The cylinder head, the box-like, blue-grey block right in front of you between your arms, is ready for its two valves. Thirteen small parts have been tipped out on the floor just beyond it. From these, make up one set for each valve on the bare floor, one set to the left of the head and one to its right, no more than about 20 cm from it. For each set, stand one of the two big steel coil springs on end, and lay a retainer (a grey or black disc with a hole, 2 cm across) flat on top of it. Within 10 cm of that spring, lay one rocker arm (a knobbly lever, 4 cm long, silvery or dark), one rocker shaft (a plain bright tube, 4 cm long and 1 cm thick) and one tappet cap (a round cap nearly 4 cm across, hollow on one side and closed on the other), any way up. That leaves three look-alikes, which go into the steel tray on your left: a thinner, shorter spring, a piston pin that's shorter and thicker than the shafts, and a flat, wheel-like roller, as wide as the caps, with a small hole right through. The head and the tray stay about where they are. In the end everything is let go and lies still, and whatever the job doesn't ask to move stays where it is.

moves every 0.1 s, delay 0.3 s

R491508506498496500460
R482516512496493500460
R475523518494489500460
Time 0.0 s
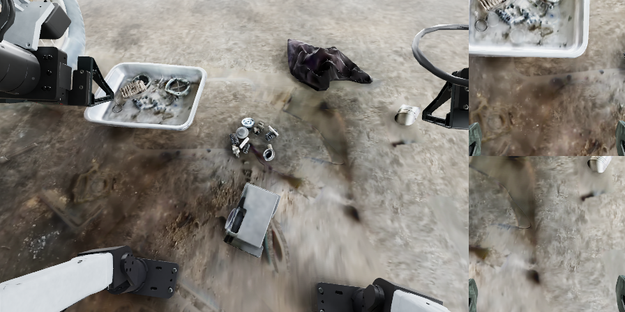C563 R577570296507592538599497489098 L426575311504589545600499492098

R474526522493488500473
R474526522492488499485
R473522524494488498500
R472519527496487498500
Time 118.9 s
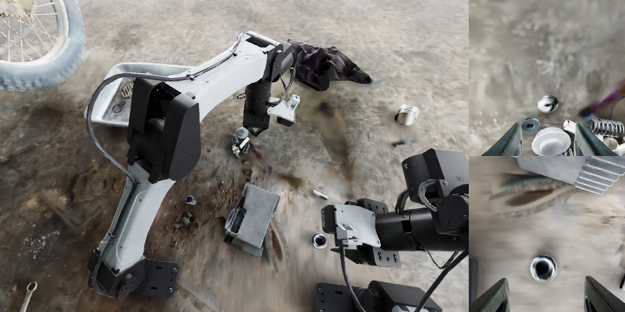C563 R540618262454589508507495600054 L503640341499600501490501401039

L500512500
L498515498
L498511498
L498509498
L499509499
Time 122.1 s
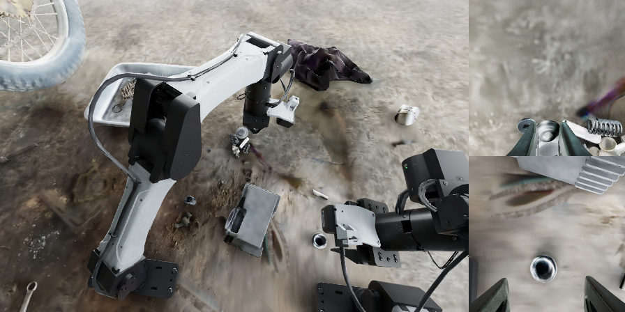C563 R540618262454589508507495600054 L502639340498600500490500401017

L501492502
L500494500
L500495500501500500490
L500493500
L500491501
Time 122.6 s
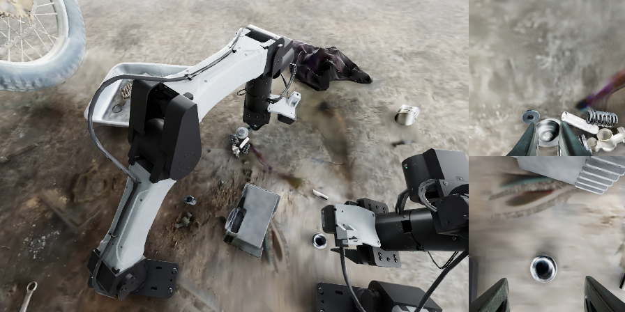C563 R540618262454589508507495600054 L502637341499600500490500401017

L500491501
L500491501
L501491501
L501491502
L502492502
L502492502
L502492502
L502492502
L502493502
L502494501
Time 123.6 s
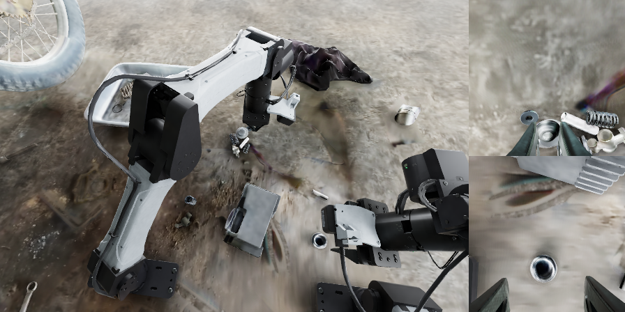C563 R540618262454589508507495600054 L502638340498600500490500401017

L501495500
L501496500
L501496500
L501496500
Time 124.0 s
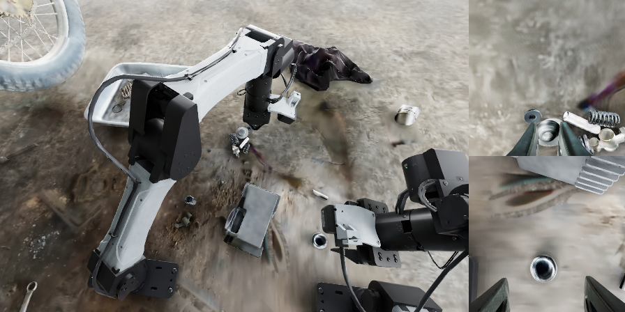C563 R540618262454589508507495600054 L502637341498600501490501401017

L501496500
L501497500
hold
hold
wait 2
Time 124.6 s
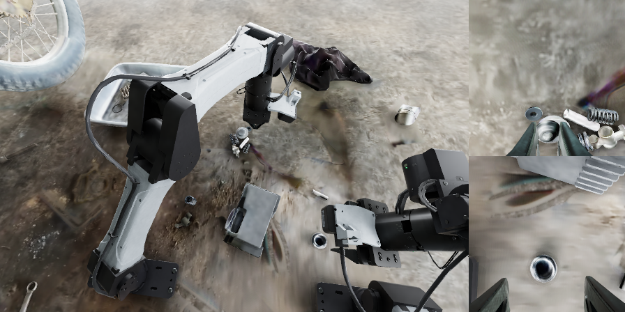C563 R540618262454589508507495600054 L503636341499600502490502401017

L493490491501498498490
L485479482503495497490
L476480471502493497490
L472489467501491498490
L470503466498490501490
L468513465495490502490
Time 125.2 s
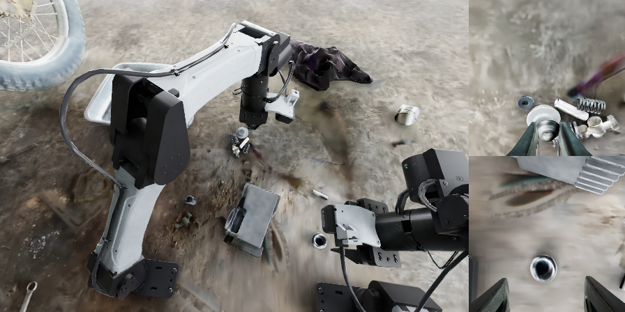C563 R540618262454589508507495600054 L500631338501600504491504401017

L468515465495489502490
L468511466496489502490
L468508466497489501490
L468507466497489501490
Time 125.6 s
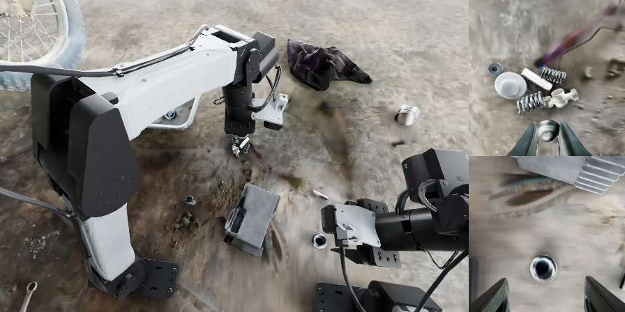C563 R540618262454589508507495600054 L492626327503600507498507400017

L467509466497489501490
L468510466497488501490
L467510466496488502490
L468510466496488502490
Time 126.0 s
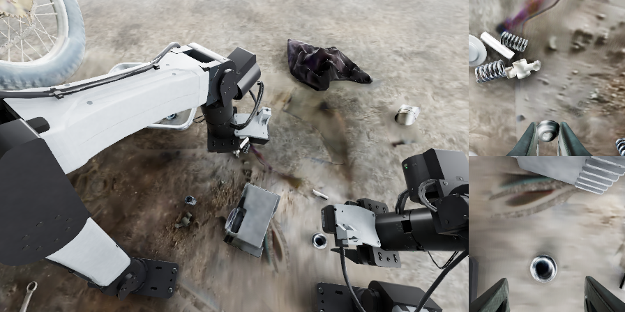C563 R540618262454589508507495600054 L482625315503600506507506400017

L468511466496489502490
L467511464495489503490
L468511465494490503490
L475512473494491503490
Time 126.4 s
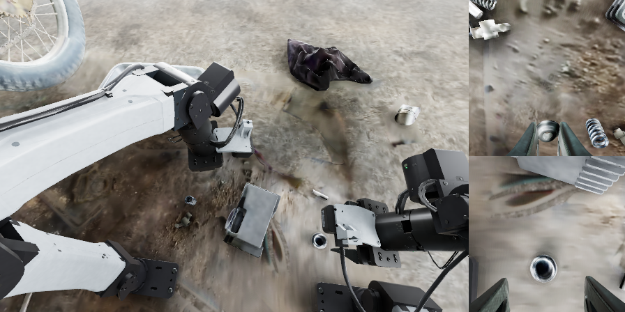C563 R540618262454589508507495600054 L473624304503600507516506402017

L477514476495492503490
L479516477495493503490
L479516477495493503490
L483518482496494503490
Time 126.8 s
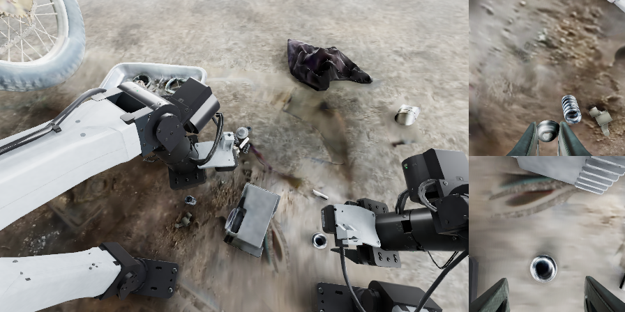C563 R540618262454589508507495600054 L465623295503600507524506403017

L486520485496495502490
L489523489495496503490
L492522492494497503490
L493522493494497504490
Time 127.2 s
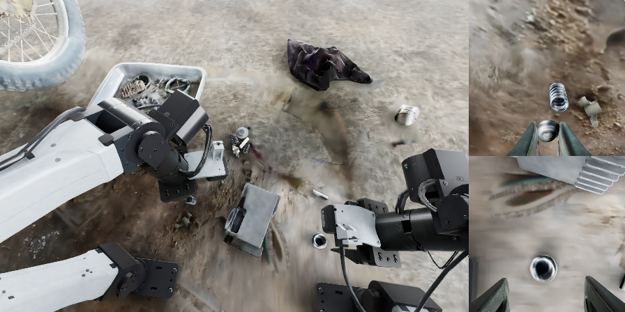C563 R540618262454589508507495600054 L460624290503600507528506404017

L493523493493497505490
L493524493492497505490
L493524493492498505490
L493524493493498505490
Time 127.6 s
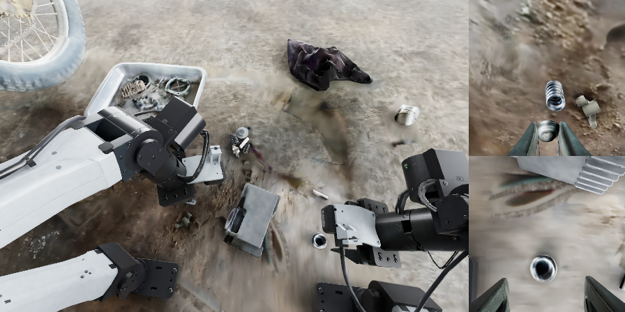C563 R540618262454589508507495600054 L459626289503600507529506404017

L493521493494498504490
L493519492494498504490
L493518493494498504490
L493517493494498504490
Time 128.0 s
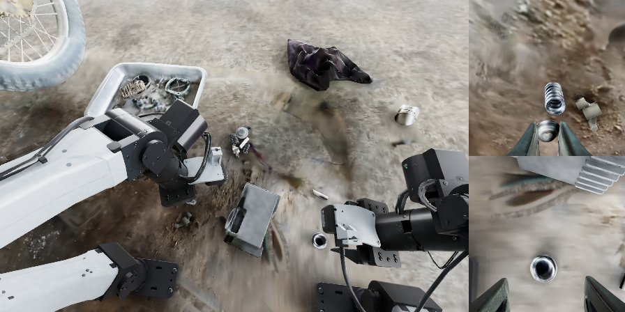C563 R540618262454589508507495600054 L459628289502600505529505405017

L494517493494498504490
L494517493494498504490
L495514495495498503490
L497508497497499502490
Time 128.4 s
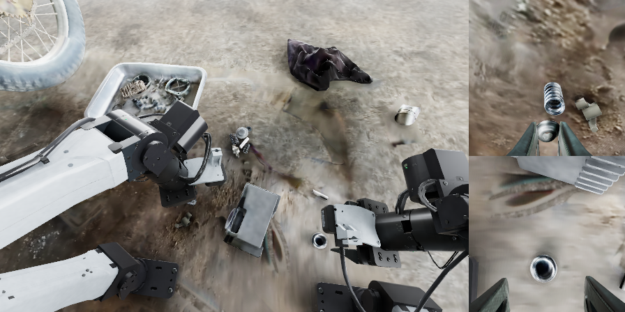C563 R540618262454589508507495600054 L459629288501600505529504405017

L498503499
hold
hold
hold
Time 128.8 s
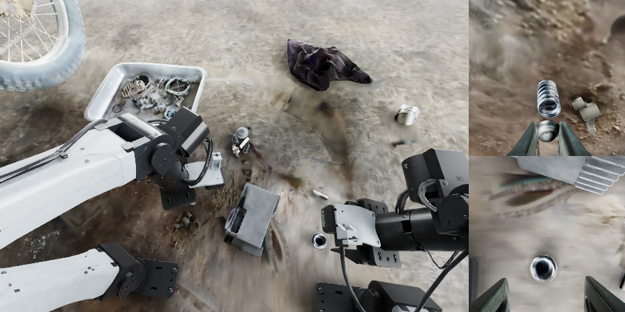C563 R540618262454589508507495600054 L457632287498600500531501405017

hold
L500505499500500499490
L499509498
L499511497501500499490
L500509497
L501507498
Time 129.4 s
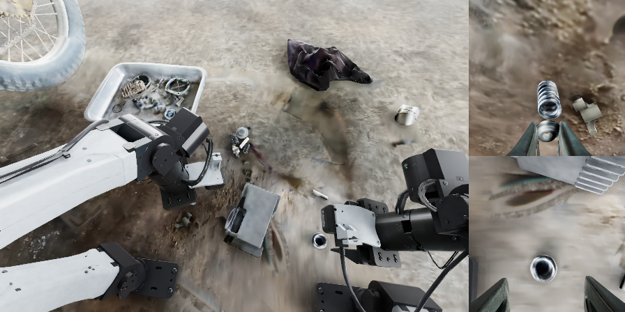C563 R540618262454589508507495600054 L457633287498600500531501405017

L502506500
L502505500
L501505499
L501505499
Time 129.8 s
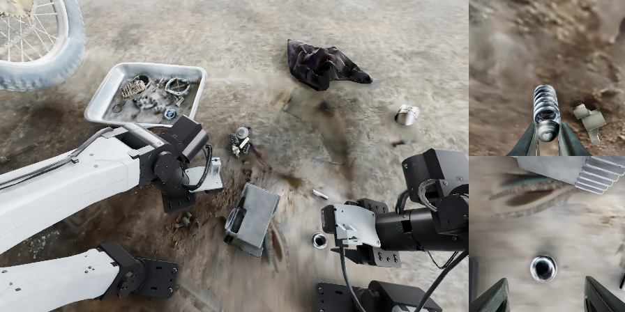C563 R540618262454589508507495600054 L456637286498600500531501405017

L501503499
hold
hold
hold
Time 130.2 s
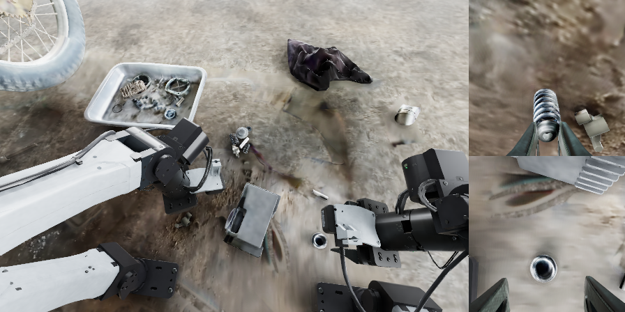C563 R540618262454589508507495600054 L456639286499600501531501405017

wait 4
L501500500500501500530
L501500500500501500530
L501500500500500500518
hold
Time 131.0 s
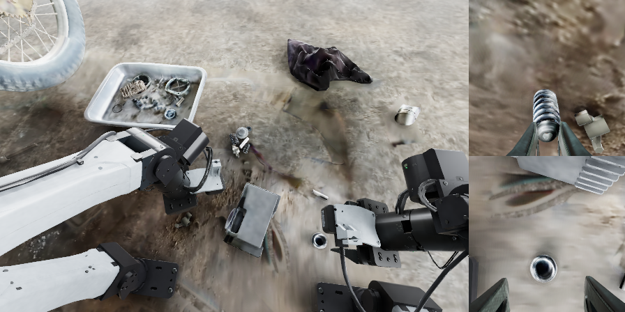C563 R540618262454589508507495600054 L456639286499600501532501405022

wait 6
L503477505503501498500
L507456509506501496500
L516449524505494496515
L525453538504487496515
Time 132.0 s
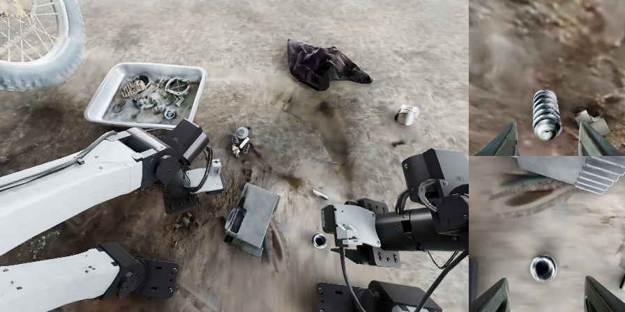C563 R540618262454589508507495600054 L456639286498600500532501405045

L527473541502484498506
L526489539501482498500
L524495538502482498500
L518494529502486498500
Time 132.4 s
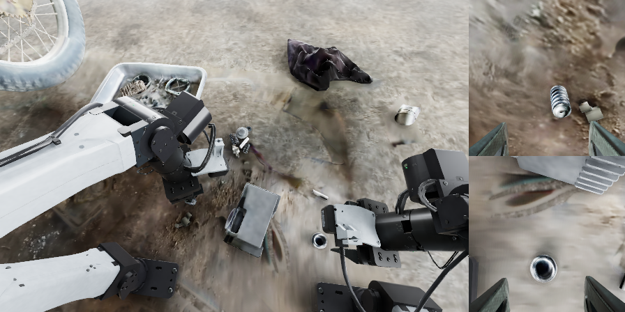C563 R540618262454589508507495600054 L461626293500600503537503407060

L519494531502485498500
L522495535501483498500
L521496535500483499500
L521498534500482499500
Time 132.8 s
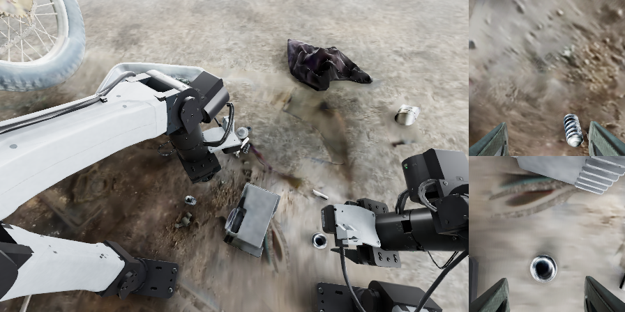C563 R540618262454589508507495600054 L467627301499600501551501414060

L522497536501481499500
L522497537501481498500
L522498537501481499500
L522498538500481499500
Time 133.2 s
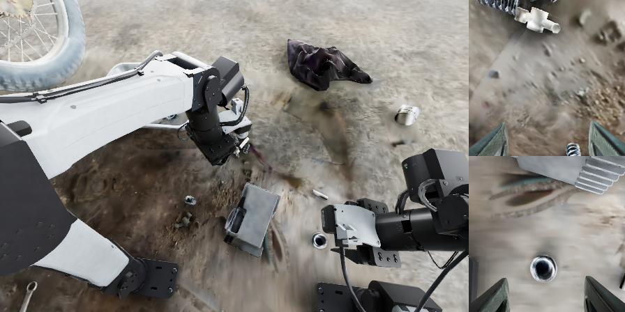C563 R540618262454589508507495600054 L475628312499600501564501423060

L521498537501481499500
L521500537501481498500
L521501537501480499500
L517500532501483499500
